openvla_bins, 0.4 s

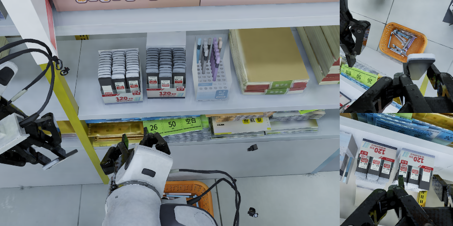R -75 52 663, -9 -43 90, -95 31 6, 46. L -233 89 601, 40 55 73, -85 52 8, 32. Camera 718, 0 -52 -85

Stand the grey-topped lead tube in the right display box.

103 159 105 152 123 107 133 128 128 128 128 128 128 0
